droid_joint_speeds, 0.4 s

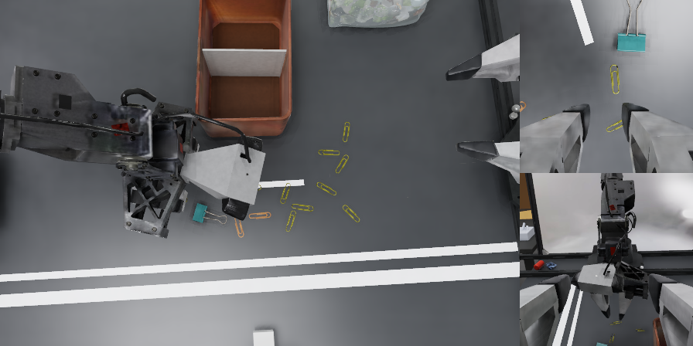R joints -1 -53 67 1 -16 0, -2 -179 329, 0 100 7, 100 0 -1, 57. L joints 0 9 23 -2 57 17, -3 104 82, -2 -2 -100, -96 27 1, 22. Camera -130 6 714, 21 -2 -98, -6 -100 1

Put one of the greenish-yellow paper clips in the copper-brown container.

[0.00, 0.00, 0.00, 0.00, 0.00, 0.00, 0.00, -0.01, 0.15, 0.08, -0.01, -0.24, -0.10, 0.60]
